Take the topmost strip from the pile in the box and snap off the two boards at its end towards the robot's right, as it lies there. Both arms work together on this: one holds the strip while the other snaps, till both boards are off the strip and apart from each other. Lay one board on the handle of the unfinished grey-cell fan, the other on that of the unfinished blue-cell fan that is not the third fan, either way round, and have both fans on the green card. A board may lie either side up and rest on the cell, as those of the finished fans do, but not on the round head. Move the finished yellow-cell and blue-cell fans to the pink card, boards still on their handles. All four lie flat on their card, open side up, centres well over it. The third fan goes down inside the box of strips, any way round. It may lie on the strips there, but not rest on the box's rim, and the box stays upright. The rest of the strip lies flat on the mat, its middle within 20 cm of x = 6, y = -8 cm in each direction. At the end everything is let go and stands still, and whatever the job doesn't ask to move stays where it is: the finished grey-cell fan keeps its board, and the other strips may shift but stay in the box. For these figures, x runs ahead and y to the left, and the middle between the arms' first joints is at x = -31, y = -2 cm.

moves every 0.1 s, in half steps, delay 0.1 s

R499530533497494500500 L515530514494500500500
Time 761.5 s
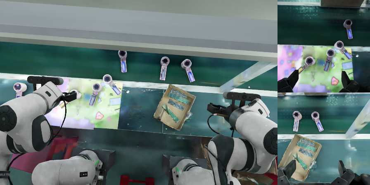C576 R592701290503590544600501491089e569647143 L413700305506589544600498492089e421646157

R495560565494490500500 L529562528489500502500
R494596606490484501500 L551602546481498503500
R496622633484480500500 L568628563476498503500
R498636650482478500500 L579644572472496501500
R501642660480478499500 L580650577472496501500
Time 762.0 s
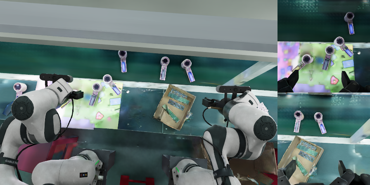C576 R589712301500590543600501498089e573637156 L418713309504593537600499491089e421638167

R505638668479478497500 L581650581469496501500
R508638674480478496500 L581646584469496501500
R509638675480476496500 L582644588470496499500
R510638677482476494500 L583646592470496499500
R511640678485476492500 L584648591470494499500
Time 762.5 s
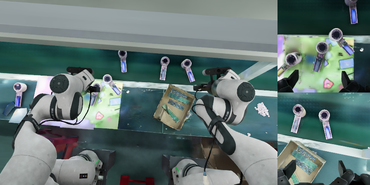C576 R587735325493594533599503512089e579621199 L430739320501598520600500492089e422622201

R513638680486478491500 L583652592472494501500
R510640679488478489500 L576640588473496502500
R510642679488476489500 L568630581476498503500
R504634669488478492500 L548588564486498502500
R502628657488478495500 L529552546493498501500
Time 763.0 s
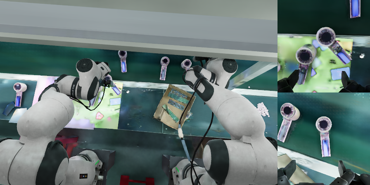C576 R586759351494597525597500525089e570628240 L443764331501600502600499493089e424623238

R505590615490484498500 L515518529
R507554578496490501500 L507498520
R505522546497496503500 L505490515
R501500528 L504490510
R499490520 L504494505
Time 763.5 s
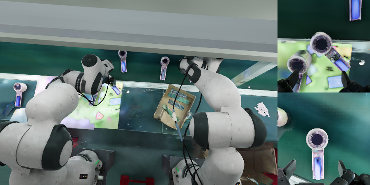C576 R587774366496598520595498532089e567642260 L445769335501600499600499494089e424626248

R497492515 L503496500
R501496510
R500502506
R500506503
R498506501
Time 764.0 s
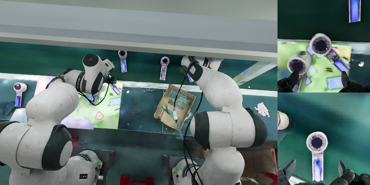C576 R587772368493598519595500532089e568642260 L446769336500600500600500494089e424626248

R498506501
hold
hold
hold
hold
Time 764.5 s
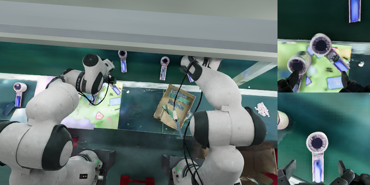C576 R587773368493598519595500533089e568643261 L446769336500600500600500494089e424626249

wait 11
R492508515 L500510521
R485518532 L499520541500502500500
R475532548500498500500 L500530564
R470544560 L500542582498504501500
R473556555 L500556579
R480564547 L501568571
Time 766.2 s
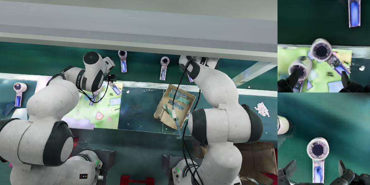C576 R584775373493598520594500534089e567646264 L446770341500600501600500492089e424628252

R486564533 L502574554
R493562525 L503574540
R497556521 L503572534
R499554520 L505570530
R499538520 L505554530
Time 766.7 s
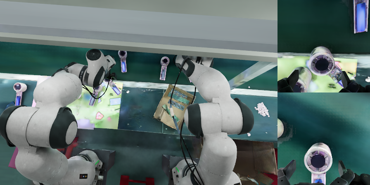C576 R582785376493598518594500534089e566653270 L445779345499600498600501491089e424633262

R497526518 L505540527
R497514515503502500460 L505526527
R496508514503502500460 L504520526
R496506514503502500460 L504518523504500499460
R498506510503502500460 L504518523504500499460
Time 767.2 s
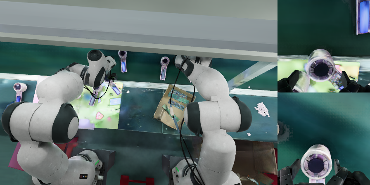C576 R582788377493598518594500534069e567656271 L445782347499600498600500491087e424636265

R498506507503502500460 L503518519504500499460
R500504503500502500460 L503514513502500499460
R500484500500500500460 L501508507500500500460
R500464500500500500460 L500504503500500500460
R495434488 L501478502500500500460
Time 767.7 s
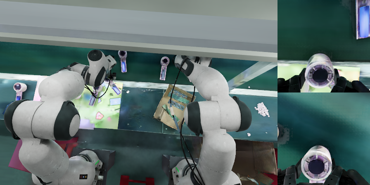C576 R582788379493598520594500533060e567656271 L446784349500600500600500491060e425637266

R491406474 L500452500500500500460
R482404452 L492416499
R477414427 L482382492
R481438424493498498490 L460380482
R488460431492498497490 L441390475
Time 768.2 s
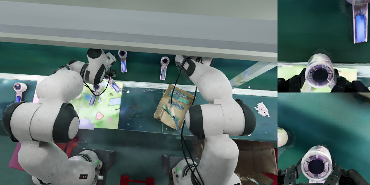C576 R579777380492597523595500532060e567651268 L445777352499600502600501492060e425635264

R496476443492498497490 L450424469495500497490
R502482453493498498490 L466454464493502495490
R504484459493498498490 L486476462493504495490
R504482462495498497490 L498484462493504495490
R501480467 L503484463493504495490
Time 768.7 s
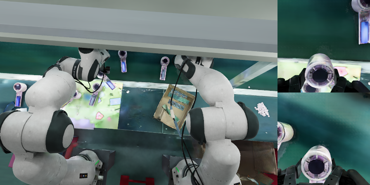C576 R579776375493597521594500533060e566647265 L438768353498600503600502493060e423631258

R497484476 L504480468493504495490
R495490485 L502480472496504495490
R499496493 L501482480
L499488487
R503506503 L499494493
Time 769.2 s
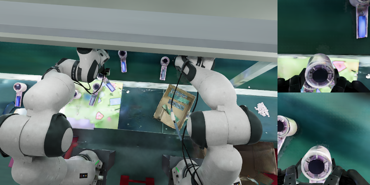C576 R578772371493598520594500533060e566644261 L438766349500600500600500491060e423629255

R502506506
R501506507 L500504503
R501504507 L501506504
R501504507 L502504506
R501504507 L502504506
R501504507 L502504506
R501504507 L501504507
R501504507 L501504507
R499504508 L501504507
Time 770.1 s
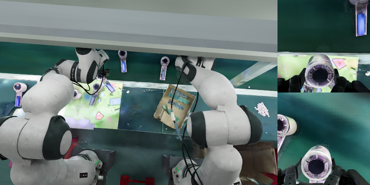C576 R578773371493598519594500533060e566644261 L438765348500600500600500491060e422628253

R501502510 L501504507
R499500508 L501504507
R500500506 L501502507
L500502506
hold
